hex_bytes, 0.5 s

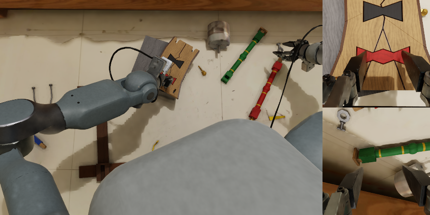R 482 1074 483, -36 81 47, -76 4 -65, 54. L 16 1050 365, 26 86 44, 86 1 -51, 47. Camera 1203, 0 98 22, 100 0 0

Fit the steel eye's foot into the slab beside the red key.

9F86699159A27BCAC57878008008008008008008CE
